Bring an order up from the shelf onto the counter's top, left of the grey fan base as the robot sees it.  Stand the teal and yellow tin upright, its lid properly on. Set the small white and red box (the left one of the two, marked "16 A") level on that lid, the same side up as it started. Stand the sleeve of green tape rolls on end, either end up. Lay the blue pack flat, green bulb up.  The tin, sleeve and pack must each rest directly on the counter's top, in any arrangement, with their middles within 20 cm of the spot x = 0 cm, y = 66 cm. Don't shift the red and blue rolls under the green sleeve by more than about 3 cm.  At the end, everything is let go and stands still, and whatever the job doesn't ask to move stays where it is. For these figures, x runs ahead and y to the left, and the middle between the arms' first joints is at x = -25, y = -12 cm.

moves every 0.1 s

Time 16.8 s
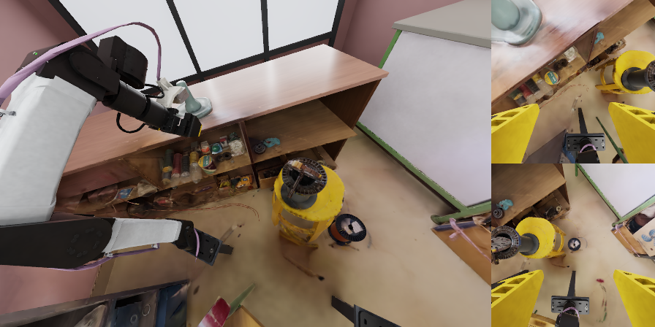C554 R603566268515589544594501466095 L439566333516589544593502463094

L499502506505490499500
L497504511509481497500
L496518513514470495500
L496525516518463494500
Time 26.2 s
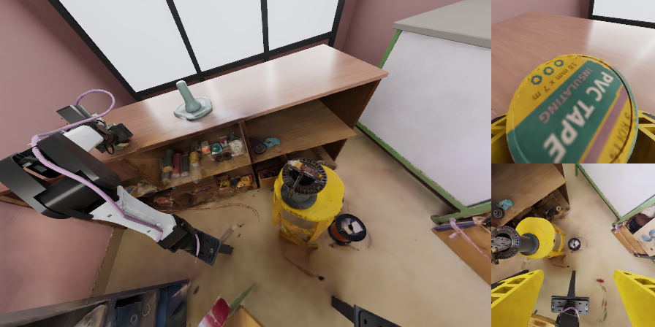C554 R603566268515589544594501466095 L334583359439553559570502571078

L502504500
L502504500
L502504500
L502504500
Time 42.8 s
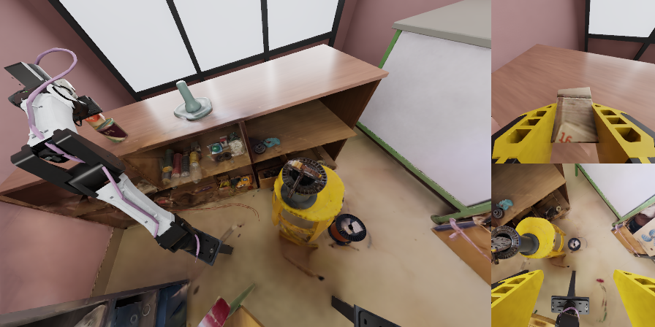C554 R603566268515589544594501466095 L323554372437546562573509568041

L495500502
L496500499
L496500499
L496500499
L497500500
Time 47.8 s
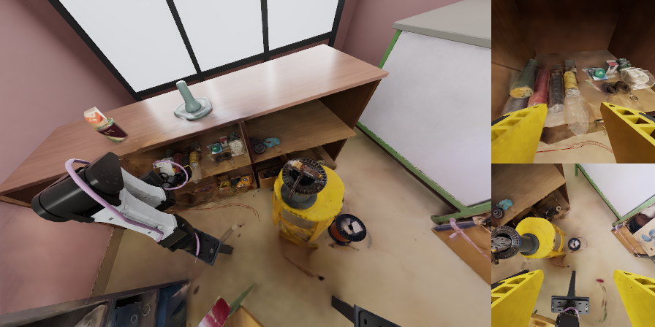C554 R603566268515589544594501466095 L393632345494539592600498507072

L543549555492530501500
L540543562489530502500
L541545562485531502500
L535544553483525502500
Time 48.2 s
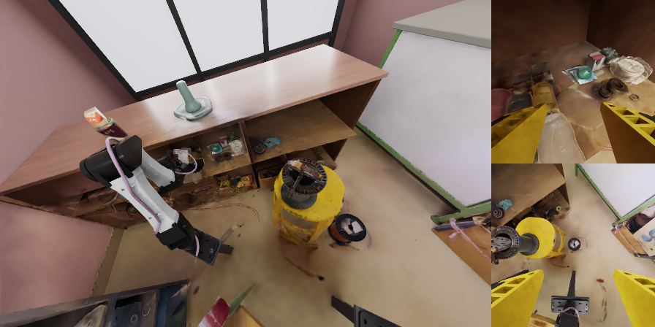C554 R603566268515589544594501466095 L402642369519544588598502478072

L531546543481520503500
L528541531484513501500
L527534528489509499500
L520526513491505498500
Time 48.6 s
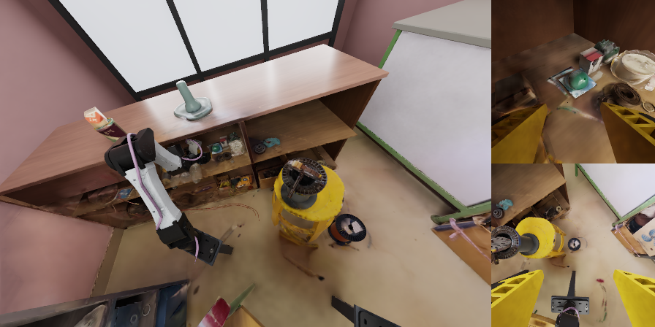C554 R603566268515589544594501466095 L408649384529551581593503464072

L512520502492502498500
L506514495493501499500
L504512495494500499500
L503510496495500499500
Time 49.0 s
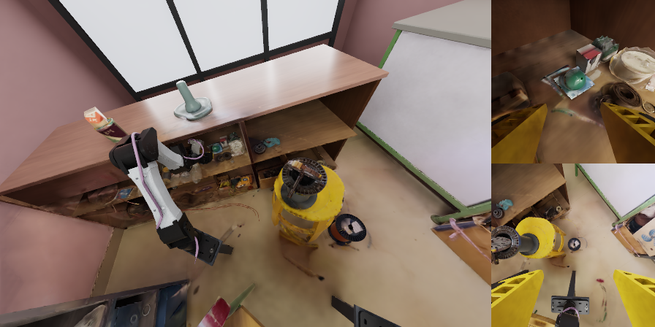C554 R603566268515589544594501466095 L410651385531553579593501463072

L503510497496500500500
L503508497497500500500
L503507498
L503505498
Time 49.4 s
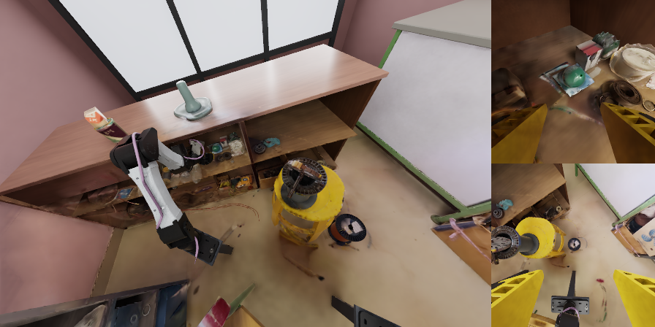C554 R603566268515589544594501466095 L410653384531555578593500463072

L502503499
hold
hold
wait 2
L503505508499499499500
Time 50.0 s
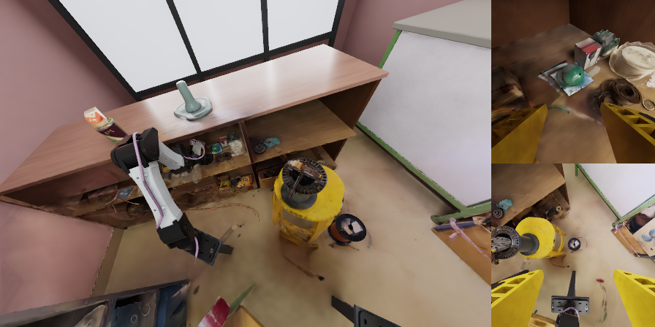C554 R603566268515589544594501466095 L411653384531555577593500463072

L506510516497498499500
L509513522497498499500
L510513523497498499500
L509513524497498498500
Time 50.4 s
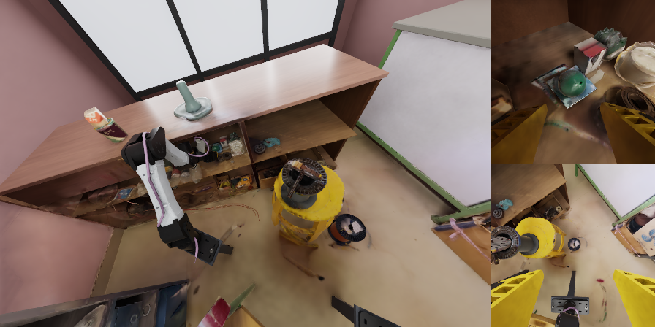C554 R603566268515589544594501466095 L414657391531556577593500462072

L509514526497497498500
L509513526498497498500
L509512523498498498500
L507507519500499499500
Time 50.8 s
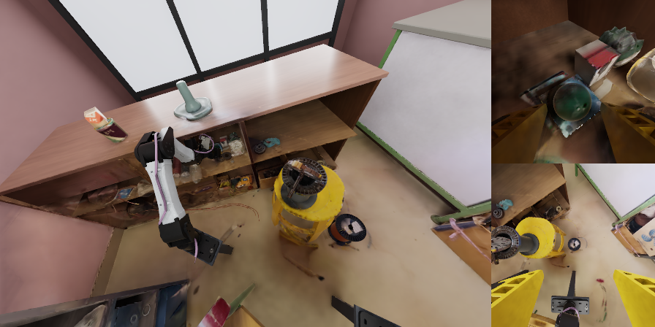C554 R603566268515589544594501466095 L417661400531556577593500462072

L505503516501500499500
L502500509501499499494
L501499505500499499494
hold
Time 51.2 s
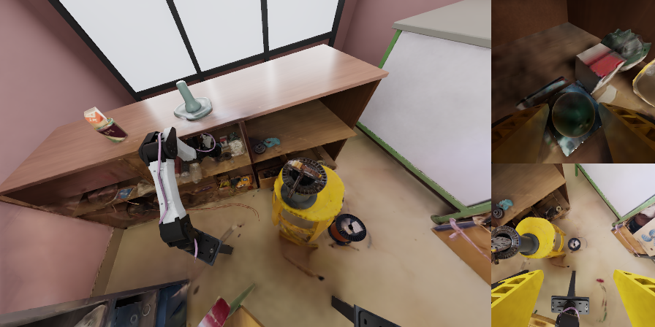C554 R603566268515589544594501466095 L418661403531555577592501462067

hold
hold
hold
L500499501500499499492
L500500500500499499492
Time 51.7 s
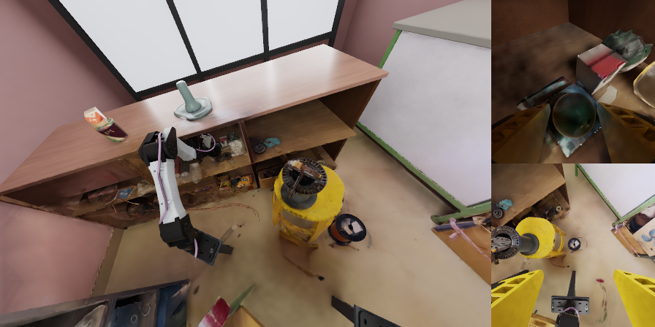C554 R603566268515589544594501466095 L418661403531555577593500463061

L500500500500500499495
hold
hold
hold
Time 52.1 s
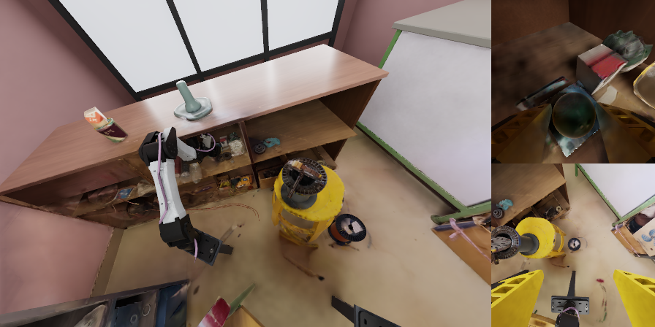C554 R603566268515589544594501466095 L418661403531556577593500463059

L500500500500500500460
L500500500500500500460
L500500500500500500460
L500500500500500500460
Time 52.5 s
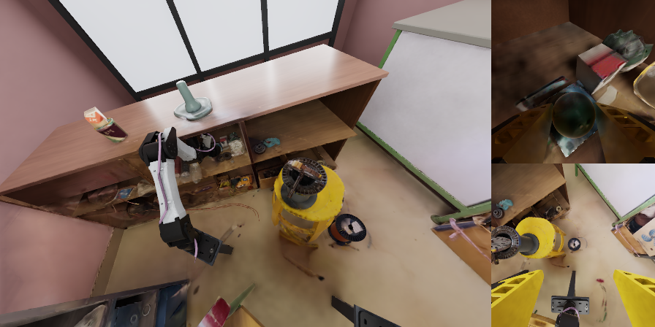C554 R603566268515589544594501466095 L418661403531556577593500463053

L500500500500500500460
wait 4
L498488501504500499490
L497476502507501497490
L494465499510500496490
L493455495513500496490
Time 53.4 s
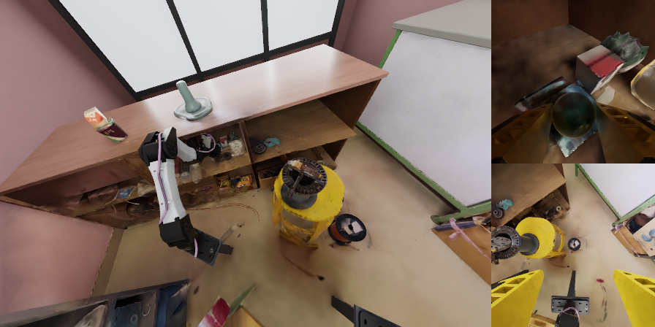C554 R603566268515589544594501466095 L419661402532554578593498463053

L490451483514497497490
L485448476517494499490
L485449459518491499490
L485452447518489499490
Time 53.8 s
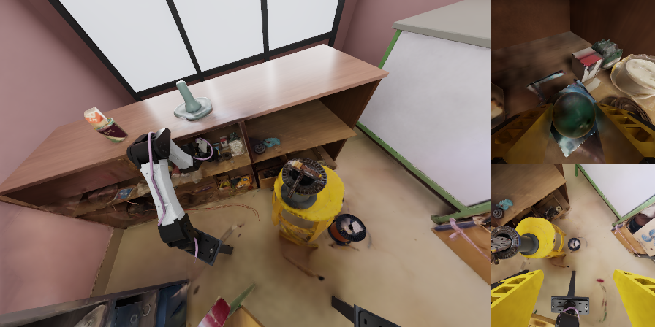C554 R603566268515589544594501466095 L417655388529549582595497468053

L483450436517486500490
L479444435518484501490
L475441434515483501490
L473444434511482501490
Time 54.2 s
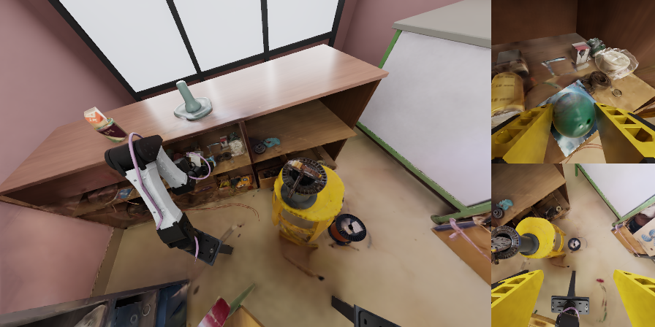C554 R603566268515589544594501466095 L414648362519546587598495482053

L473442439509483501490
L475442444507484502490
L478445456506487502490
L482456462502489501490
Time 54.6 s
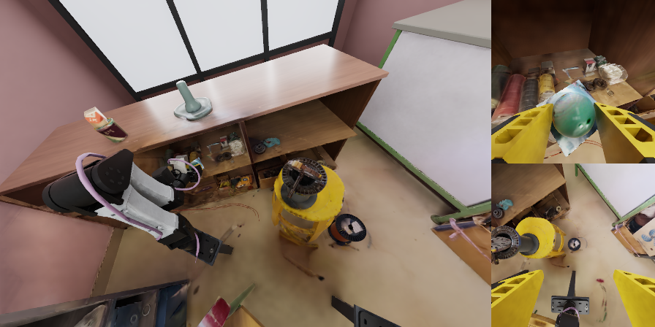C554 R603566268515589544594501466095 L407627345504536593600499497053

L484469466497490499490
L487479466492491497490
L487482466489491496490
L486481468488491495490
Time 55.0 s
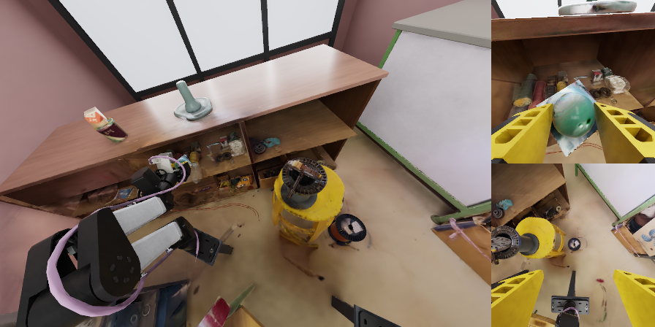C554 R603566268515589544594501466095 L401612337492532594600501508053

L480468471488488495490
L476458472488486495490
L470447479488484495490
L464442485488482495490
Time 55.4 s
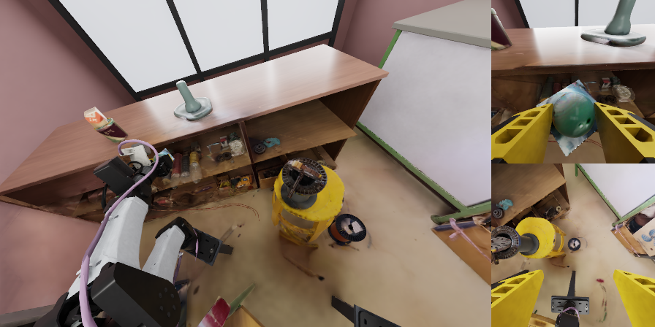C554 R603566268515589544594501466095 L392591332479536591598500522053

L459445503489482495490
L455452517489481495490
L453465536490482496490
L452470548492482498490
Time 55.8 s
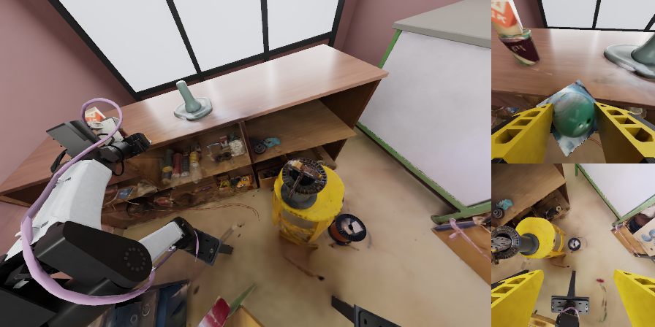C554 R603566268515589544594501466095 L377575342468547582593498537053

L457480558493484499490
L459483563495485500490
L462492566496486500490
L464498567496487500490
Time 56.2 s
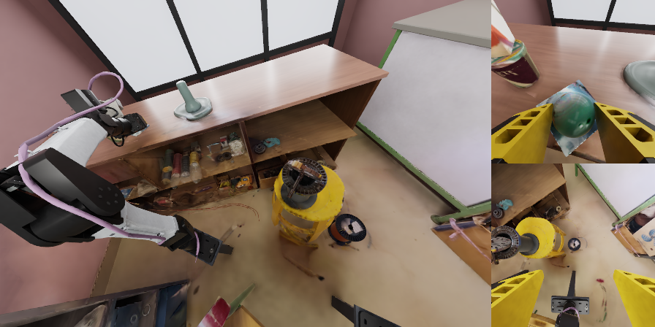C554 R603566268515589544594501466095 L364574367462554575589499546053

L466502568497489500490
L467503569497490500490
L471504562501491502490
L475505555504493503490
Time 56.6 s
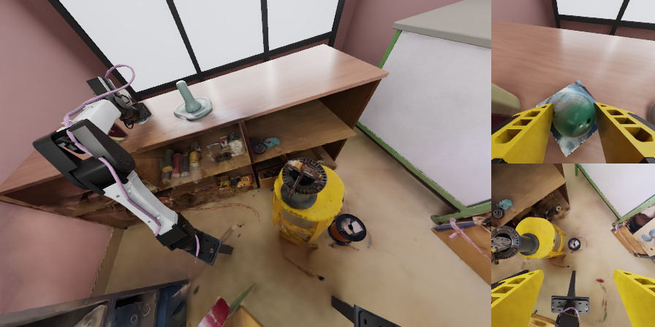C554 R603566268515589544594501466095 L354579392458557571585499552053

L484513533504495503490
L489515520503497503490
L494511506502497503490
L497509500501498503490
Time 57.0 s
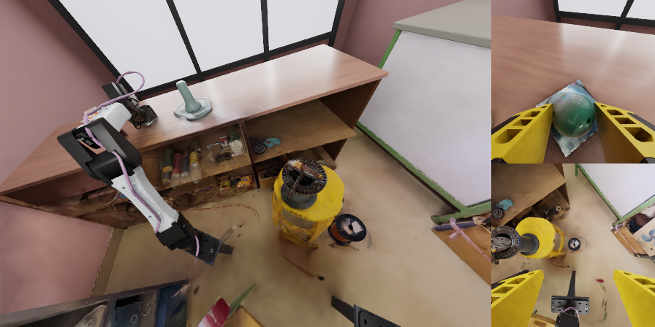C554 R603566268515589544594501466095 L351586399456557570584499554053

L498506499
L499503498
L499503496
L499502496
L500503496
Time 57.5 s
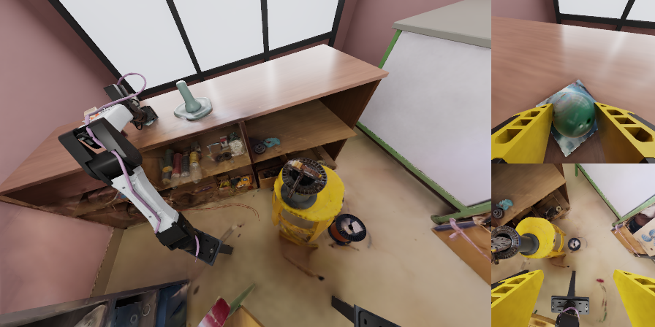C554 R603566268515589544594501466094 L351587399455555570584500554053

L499503496
L500503496
L501503495
L501503495
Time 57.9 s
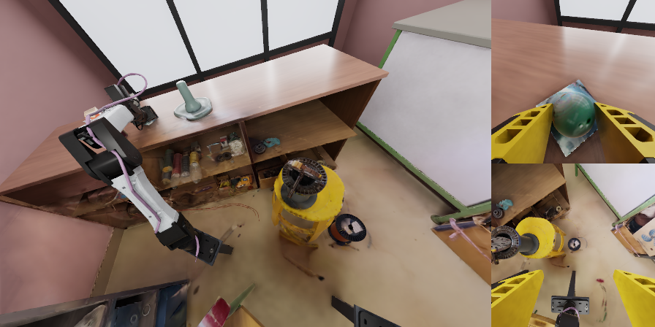C554 R603566268515589544594501466094 L350586399454554571584500554053

L501503495
L501504495
L501503495
L501504496
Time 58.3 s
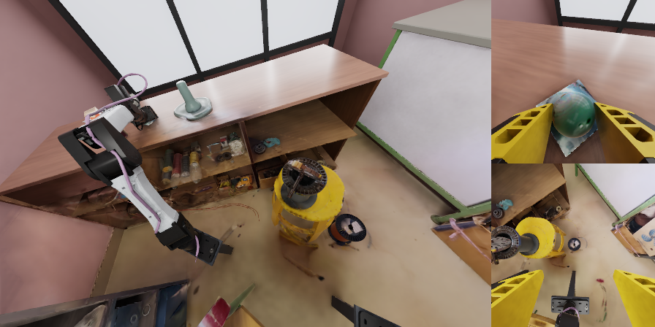C554 R603566268515589544594501466094 L351586399454554570584500555053

L501503497
L501503497
L501503497
L500503498
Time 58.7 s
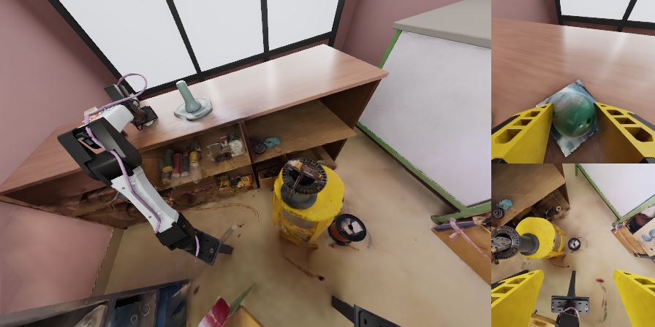C554 R603566268515589544594501466094 L351587399454555570584500555053

L500503499
L500503499
L500503499
L500503499499500499523
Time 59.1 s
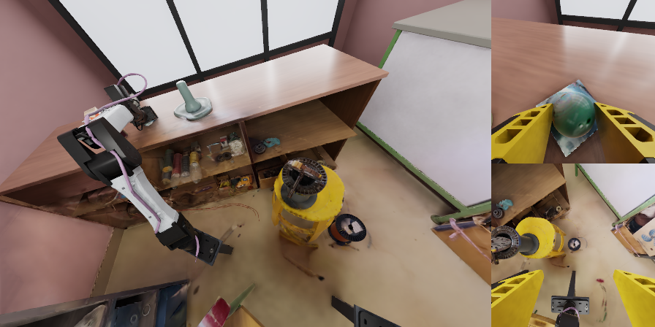C554 R603566268515589544594501466094 L351587398454555570584500555054

L500503499499500499523
L500502500499500499521
L499495504
L505489495503502501500
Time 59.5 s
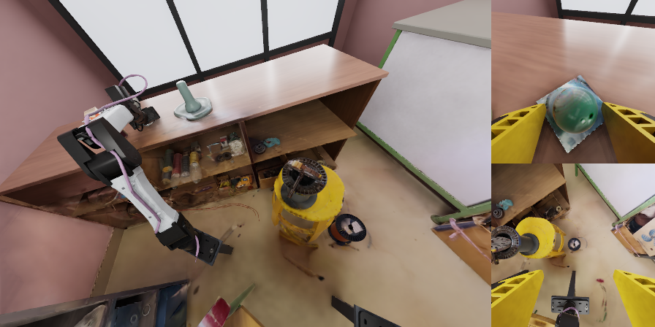C554 R603566268515589544594501466094 L351588397454557568583501555075

L512483485503503501500
L518473469504504502500
L522463460505505503500
L519456448509508504489
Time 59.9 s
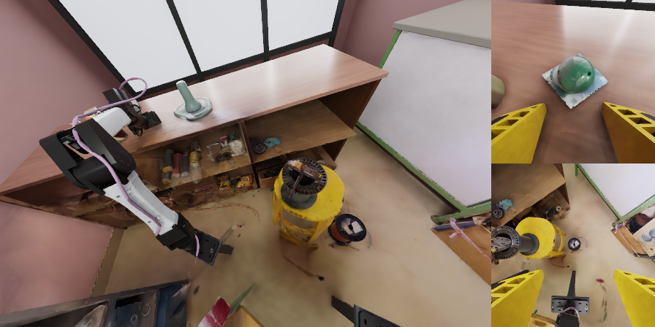C554 R603566268515589544594501466094 L358589385457562566585503553073

L516448441513510505489
L510452430514512506484
L507457428514512506490
L508469431515514507486
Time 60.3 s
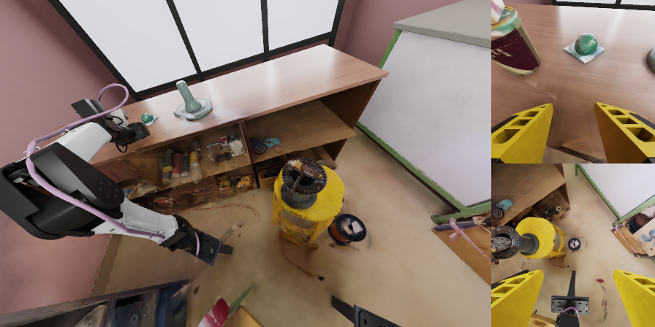C554 R603566268515589544594501466094 L362583358462561570588501547054

L510477435516516508491
L508494445515516509489
L506504455515516511493
L502522475514515512495
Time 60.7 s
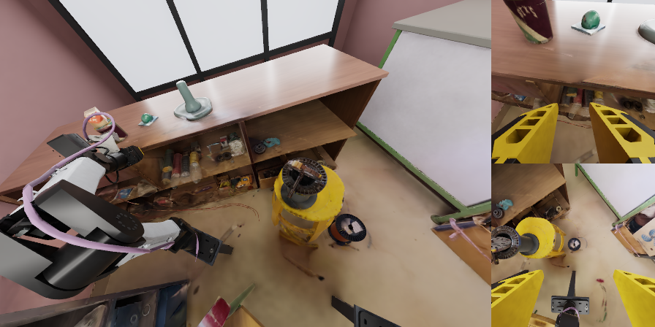C554 R603566268515589544594501466094 L365591334468557575591498540041

L498535489514514512500
L493543505514512513500
L488544513515510514500
L481542524515509515500
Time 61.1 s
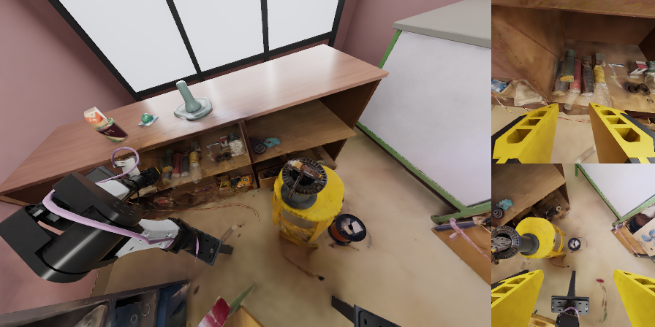C554 R603566268515589544594501466094 L367618329477558578594494533040

L474537531516508516500
L466527541516506516500
L463519548515504516500
L467505553514504515500
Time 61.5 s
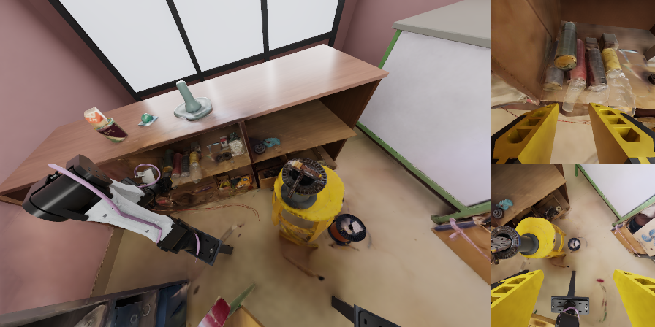C554 R603566268515589544594501466094 L363642335482559578595491529040

L469494557514504514500
L474481543513502513500
L480478527511500510500
L485477516509499508500
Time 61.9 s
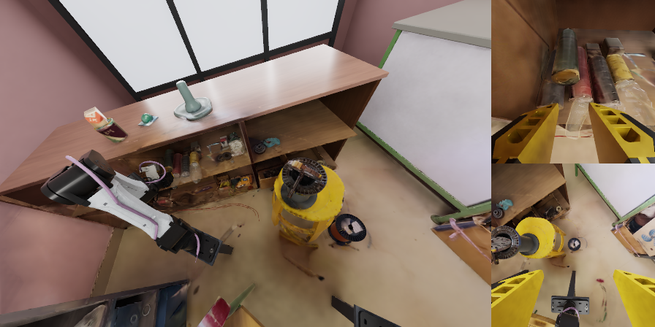C554 R603566268515589544594501466094 L359645344481555581597495526040

L487479513508500507500
L488480513508500507500
L488479513508500507500
L489481512508500507500
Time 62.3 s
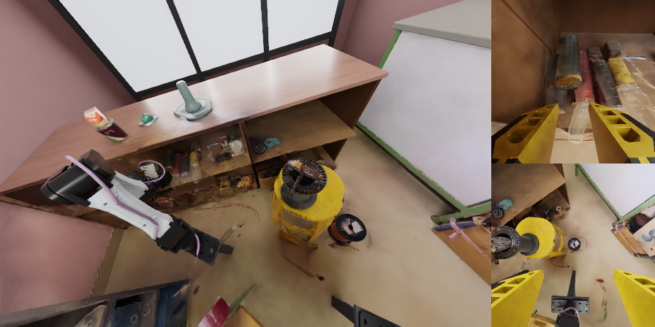C554 R603566268515589544594501466094 L357642346479552583597497526040

L493486509506500505500
L496491506504500503500
L499496503
hold
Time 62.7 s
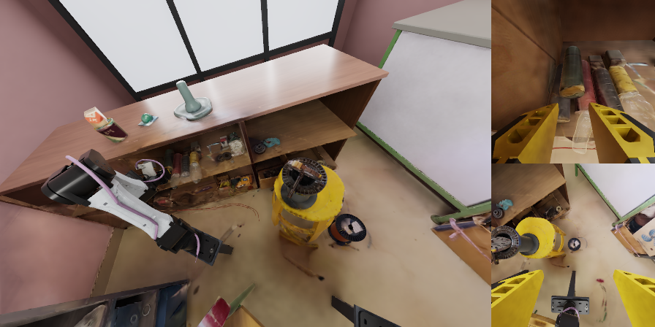C554 R603566268515589544594501466094 L355639348477548585597500526040

hold
L501502500
L501502499
L501502499
L501502499
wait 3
L498502505500500500518
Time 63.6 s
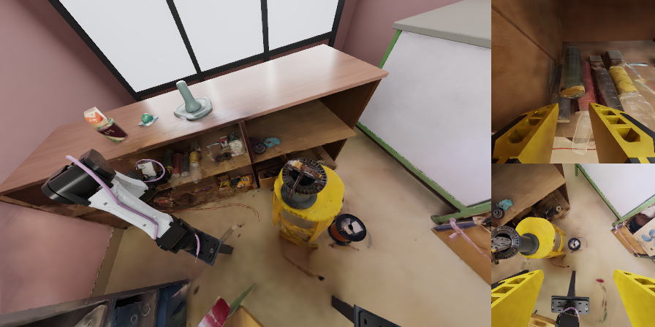C554 R603566268515589544594501466094 L355639348477547585597500526044

L494504511501499500518
L492507517500499500519
L491508521500498501509
L490508522500498501505
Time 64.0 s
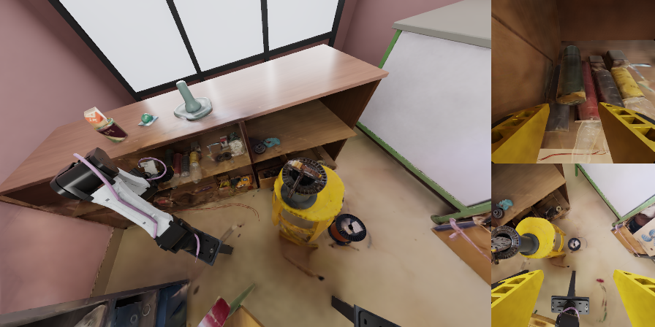C554 R603566268515589544594501466094 L354642353479548585597499525066

L490509522
L489510521500497501500
L489510520500497501500
L490510520500497501500
